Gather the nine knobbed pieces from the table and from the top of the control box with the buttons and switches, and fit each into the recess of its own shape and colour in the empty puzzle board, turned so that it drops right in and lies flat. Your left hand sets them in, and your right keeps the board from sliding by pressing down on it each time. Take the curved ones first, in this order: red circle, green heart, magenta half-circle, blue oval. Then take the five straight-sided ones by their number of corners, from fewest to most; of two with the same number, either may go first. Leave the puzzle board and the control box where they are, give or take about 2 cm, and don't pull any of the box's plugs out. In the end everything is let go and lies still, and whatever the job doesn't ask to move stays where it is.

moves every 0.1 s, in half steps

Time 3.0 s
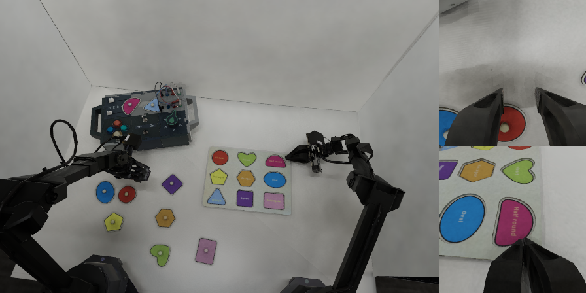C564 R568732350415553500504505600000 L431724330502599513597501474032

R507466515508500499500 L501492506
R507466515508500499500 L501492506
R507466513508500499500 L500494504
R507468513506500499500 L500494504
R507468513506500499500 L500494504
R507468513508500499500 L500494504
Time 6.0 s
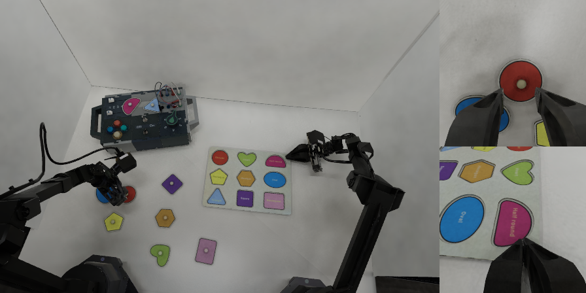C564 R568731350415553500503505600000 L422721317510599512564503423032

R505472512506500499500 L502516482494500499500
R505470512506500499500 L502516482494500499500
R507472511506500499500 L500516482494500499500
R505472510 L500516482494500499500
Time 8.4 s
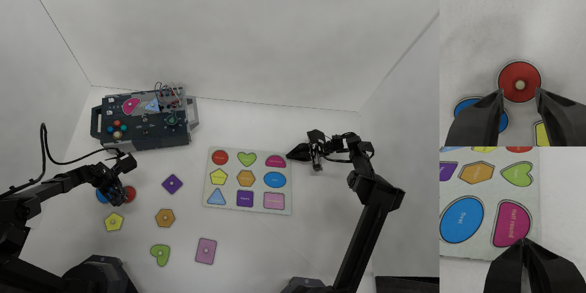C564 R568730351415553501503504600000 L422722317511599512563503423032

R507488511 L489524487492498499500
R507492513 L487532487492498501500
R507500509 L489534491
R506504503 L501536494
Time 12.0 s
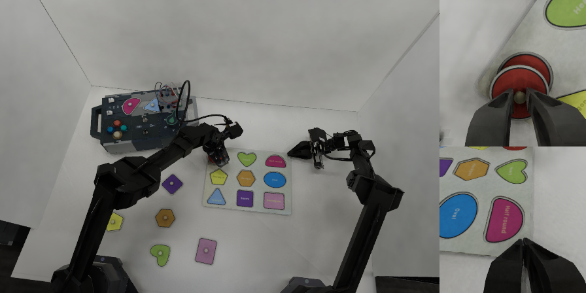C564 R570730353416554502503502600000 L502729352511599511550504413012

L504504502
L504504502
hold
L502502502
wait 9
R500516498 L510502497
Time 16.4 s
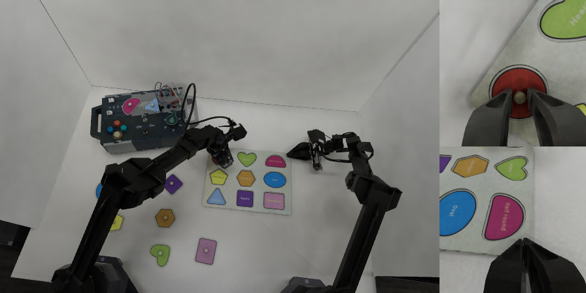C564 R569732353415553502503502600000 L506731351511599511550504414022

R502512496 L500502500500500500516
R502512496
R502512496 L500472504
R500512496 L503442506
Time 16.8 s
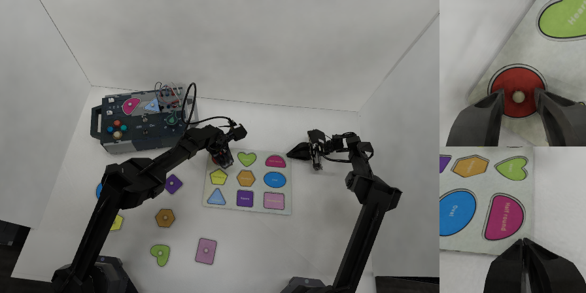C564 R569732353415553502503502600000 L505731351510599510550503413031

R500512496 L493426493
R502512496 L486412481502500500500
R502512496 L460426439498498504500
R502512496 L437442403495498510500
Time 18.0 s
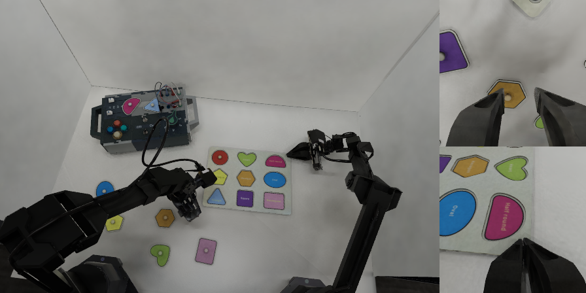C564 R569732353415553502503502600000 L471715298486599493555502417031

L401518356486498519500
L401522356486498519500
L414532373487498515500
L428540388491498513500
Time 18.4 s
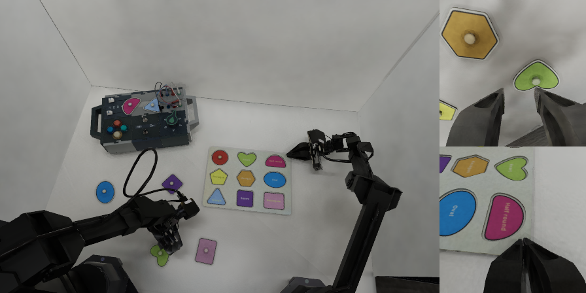C564 R569732353415553502503502600000 L457719275478597487556502417031

L455544420495498508500
L475546444495500507500
L483534467494500505500
L482520480495500507500
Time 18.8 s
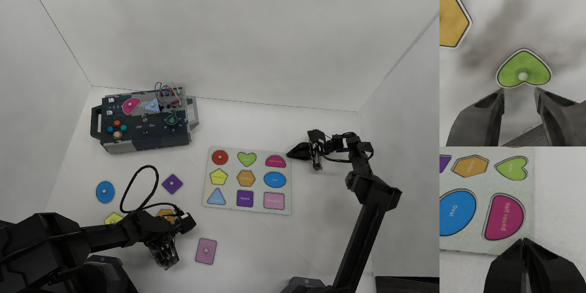C564 R569732353415553502503502600000 L456724268478597487556501417031

L479512486497500506500
L479510486497500506500
L479510486497500506500
L479508486495500507500
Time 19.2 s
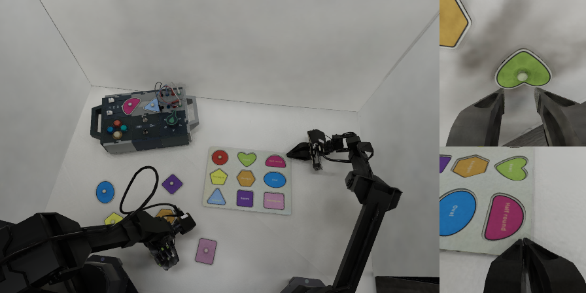C564 R569732353415553502503502600000 L456724268478597487557502418031

L479508486495500507500
L479508486495500507500
L479508488497500506500
L479508488497500506500
L479508488495500507500
L481508488495500507500
L479508488495500507500
L479508488495500507500
L481508488497500506500
L481508488497502506500
L485516489497500506500
L491524489495500507500
L491532489495500507500
L493534491497500506500
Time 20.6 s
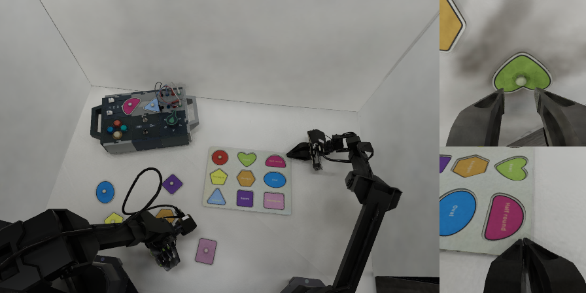C564 R569732353415553502503502600000 L456727267477596486557501418031

L491534491
L487532489
L487528491
L485526491
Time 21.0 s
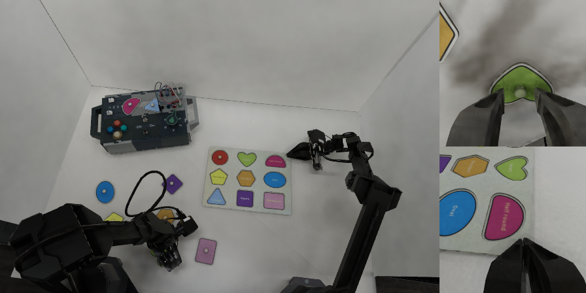C564 R569732353415553502503502600000 L456731267477596486557502418031

L485518491496500504468
L485512491496500504468
L485508491496500504482
L485506491496500504488
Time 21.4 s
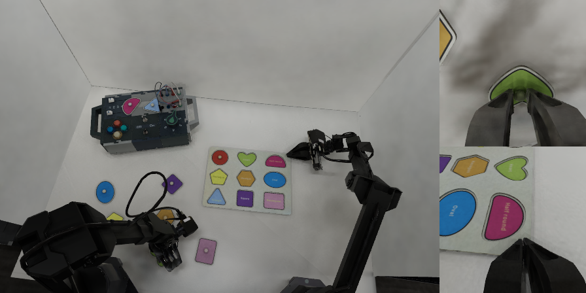C564 R569732353415553502503502600000 L456732267477596486557502418012

L485506491496500504488
L485506491496500504488
L490484495
L494462499
L507448511498508502490
L512446523498514502490
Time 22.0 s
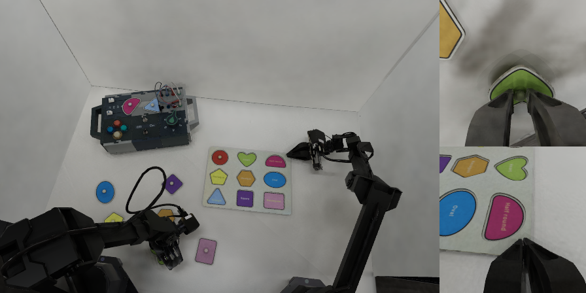C564 R569732353415553502503502600000 L458726269477596486555501417012

L533462553498536504490
L551474580498554504490
L569486604498578504490
L579492616498594504490
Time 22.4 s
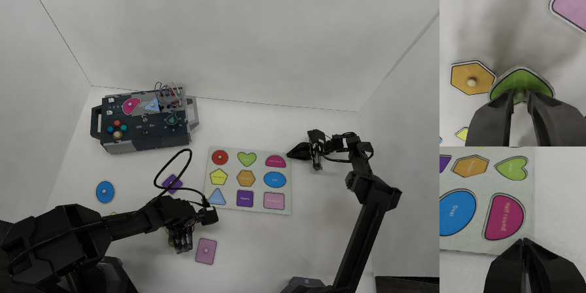C564 R569732353415553502503502600000 L471720284474596496519501402012

L583498623500604504490
L585502625500606502490
L588504627500606502490
L588504629500604502490
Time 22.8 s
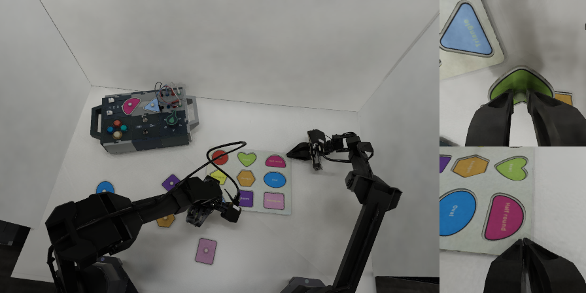C564 R569732353415553502503502600000 L489719306478597514451501413012

L586506631500604502490
L586508631500604502490
L586510633500604502490
L588510635500602500490
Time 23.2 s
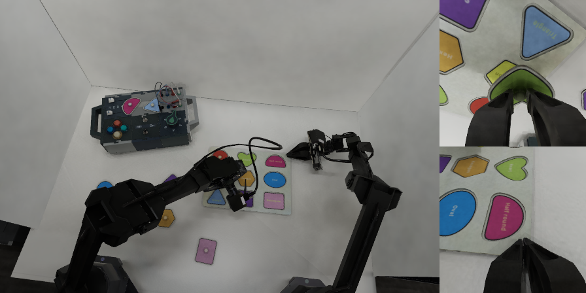C564 R569732353415553502503502600000 L507720328491597524406500465012

L588514631498590500490
L586518629498580500490
L576524608498556500490
L568528588498536500490
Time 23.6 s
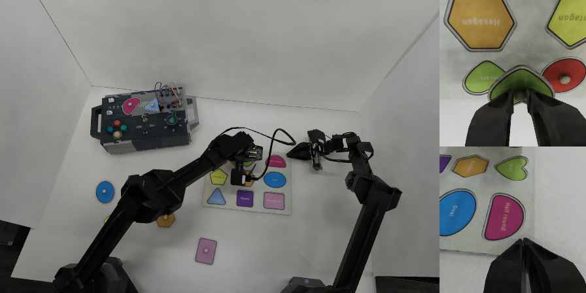C564 R569732353415553502503502600000 L523723349503597525401500512012

L552532548498518500490
L540528517500506500490
L524520498
L515514491
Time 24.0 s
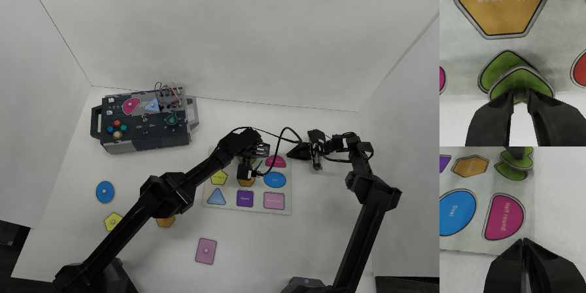C564 R569732353415553502503502600000 L530728353504597525401500517012

L507506493
L500502500
hold
hold
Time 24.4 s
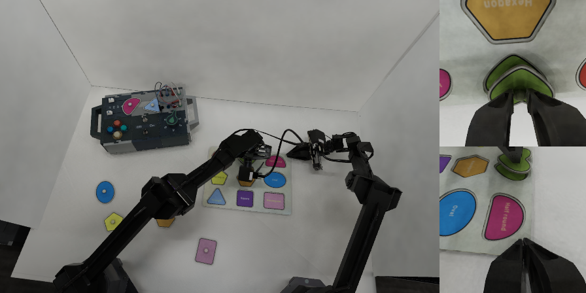C564 R569732353415553502503502600000 L531728352504597525402500518012

L498498502
L498498502
L498498502
hold
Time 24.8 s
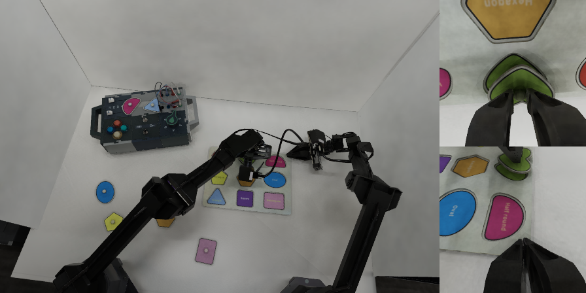C564 R569732353415553502503502600000 L531728352504597525402500517012

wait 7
R502508496 L500500498
R501514494 L501502494
R501514494 L503506490498498500490
R502512496 L505506486
R499512494 L509506487
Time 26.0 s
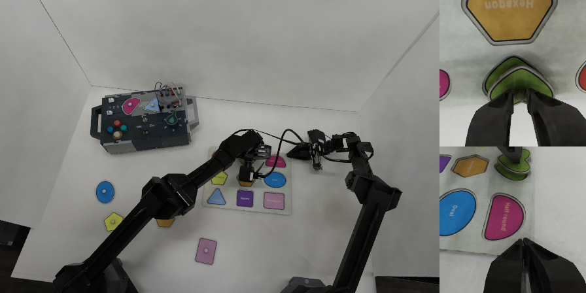C564 R569732353415553502503502600000 L530729352504597525401500516012

R499514494 L507512489500500500490
R499512494 L507512491
R499512494 L503516492
R499512494 L501520492
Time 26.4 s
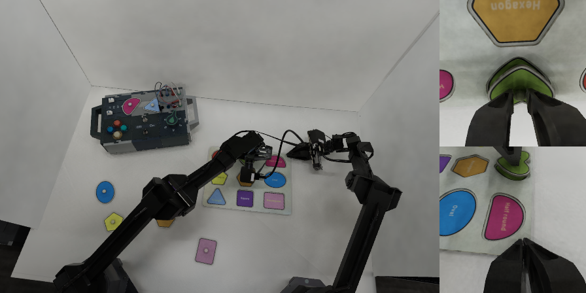C564 R569732353415553502503502600000 L531729351504597525401501515012

R499512494 L501518492
R499512494 L501514492
R499512494 L501508492
R499512494 L501508492
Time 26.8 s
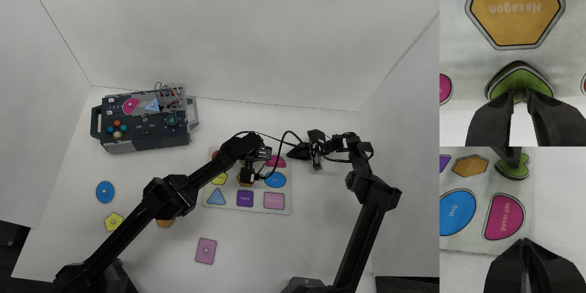C564 R569732353415553502503502600000 L531730351504597525401500515012

R499512494 L501508492
R499512494 L501506492
R499512494 L501508490
R499512494 L501508492
R499512494 L501506492
R499512494 L499508492
R499512494 L499508492
R499512494 L501506492
R499512494 L501508490
R499512494 L501506492
R499512494 L496494496
R499512494 L490480503
R499512494 L486482505
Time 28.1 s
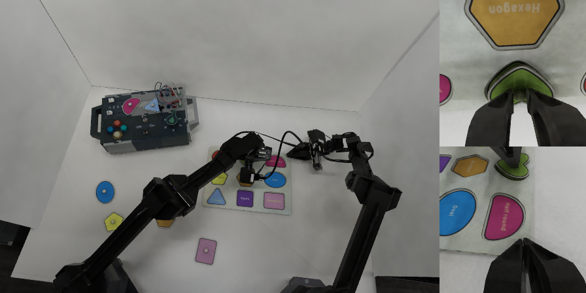C564 R569732353415553502503502600000 L531730351504597525401500516012

R499512494 L487484507
R499512494 L502490498
R499512494 L515498487
R499512494 L515504487
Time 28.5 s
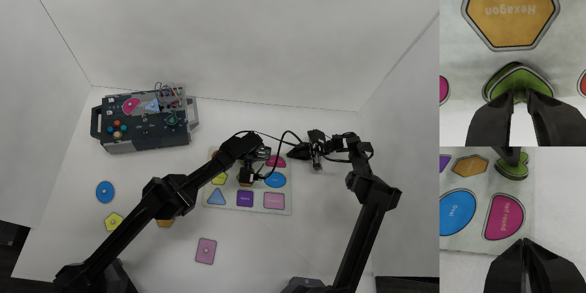C564 R569732353415553502503502600000 L531730351503597525401500515012

R499512494 L513510489
R499512494 L507514491
R499512494 L504514496
R499512494 L502514496
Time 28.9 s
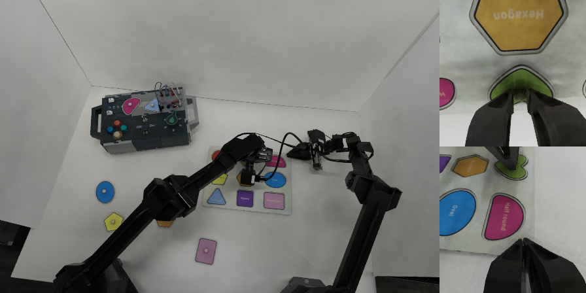C564 R569732353415553502503502600000 L532731350504597525401500515012

R499512494 L502512496
R499512494 L500510496
R499512494 L499510494
R499512494 L499508494
R499512494 L499510494
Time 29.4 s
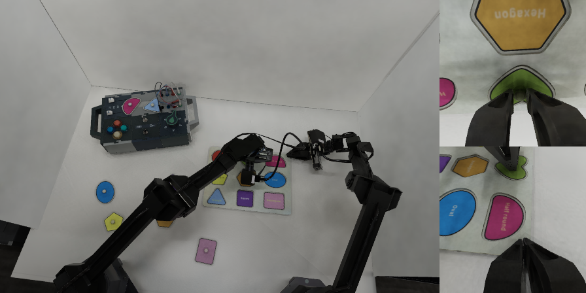C564 R569732353415553502503501600000 L532731350504597525401500515012

R499512494 L497510494
R499512494 L499510494
R499512494 L499508494
R499512494 L499508494
R499512494 L499508494
R499512494 L499510494
R499512494 L499510494
R499512494 L499508494
R499512494 L499510494498500502521
R499512494 L499512494498500502521
R499512494 L499512494498500502515
R499512494 L502506496
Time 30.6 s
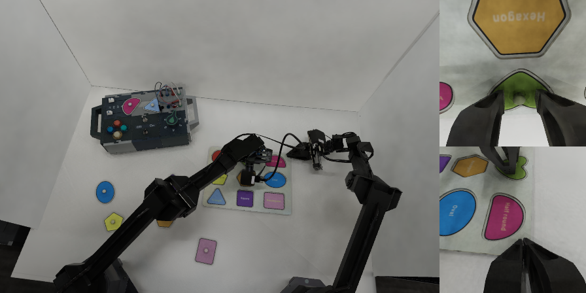C564 R569732353415553502503501600000 L532732350504597525401500515031

R499512494 L504474500
R499512494 L506442501
R499512494 L494418505498496500500
R499512494 L483400508498492498500
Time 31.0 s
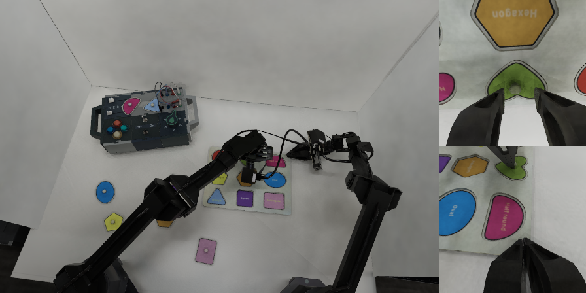C564 R569732353415553502503501600000 L531726350501597523401498513031

R499512494 L455382516498478496500
R499512494 L428374522494464497500
R500506498 L402386525488444497500
R500500500 L388396522484430495500
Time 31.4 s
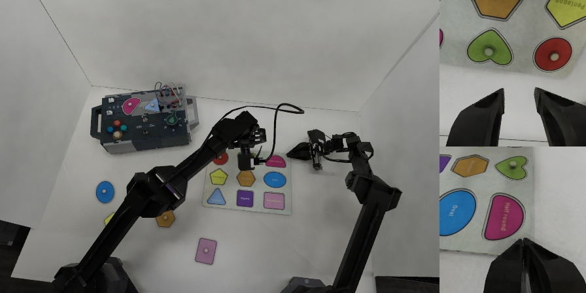C564 R569732353415553502503501600000 L519708353497598518401499488031

L379412517479414492500
L376420511477404490500
L373430511477398486500
L373436513478396482500
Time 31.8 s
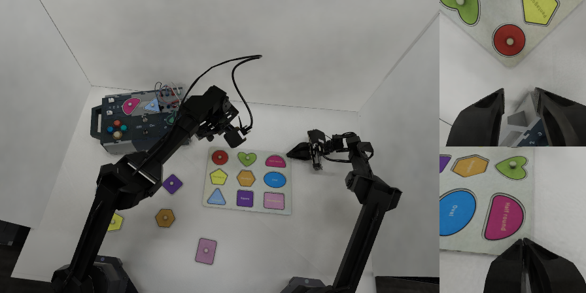C564 R569732353415553502503501600000 L498696356497600502426499432031

L373442519484396475500
L374446525486396473500
L377446535491396471500
L379446541495396470500
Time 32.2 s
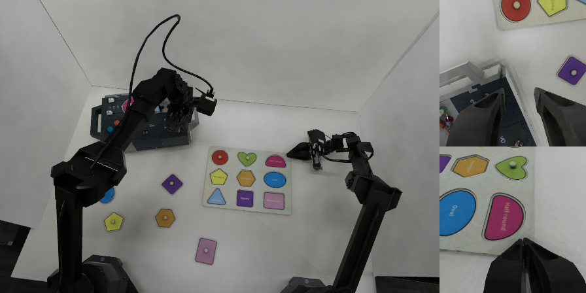C564 R569732353415553502503501600000 L475688361512599497485499401031

L386446548501396470500
L386448554505396471500
L387454560512394473500
L385458566516394475500
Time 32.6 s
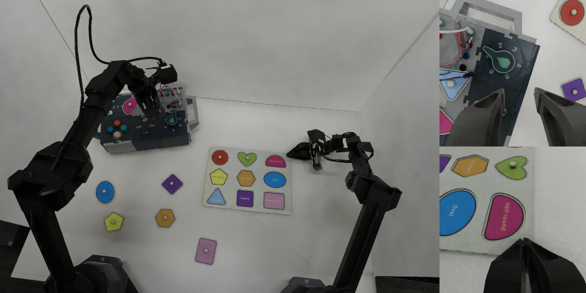C564 R569732353415553502503501600000 L454681372524596514550500414031

L386468570522396476500
L382476573524396480500
L386510570525404486500
L384538569525410490500
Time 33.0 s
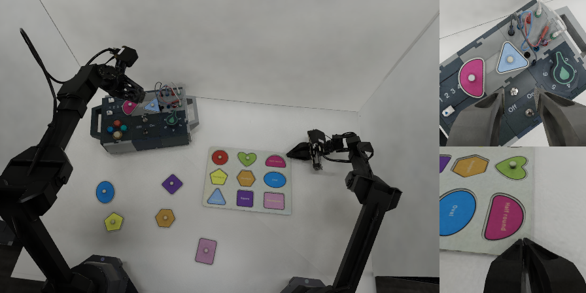C564 R569732353415553502503501600000 L435680384517590541592500461031

L395564558522428496500
L402586549518440498500
L425606537510458501500
L445610531506472501500
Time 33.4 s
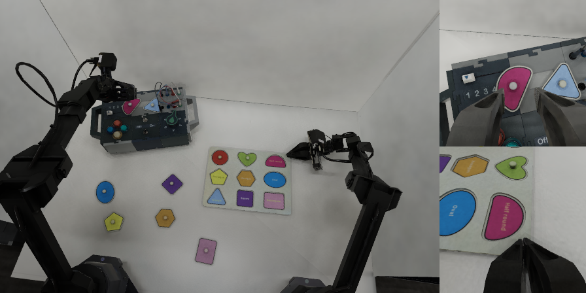C564 R569732353415553502503501600000 L420692393502584554600500496031

L472594521502486502500
L493576513
L499546506
L500522502
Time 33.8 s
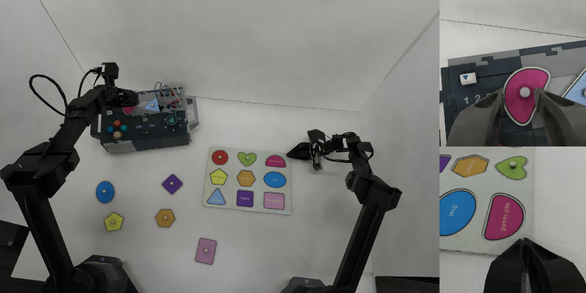C564 R569732353415553502503501600000 L418703395499584554600501501031

L500510502
L500508502
L500508500
L500506502
L502506502
L502506502
L502506502
L500506502
L502506502
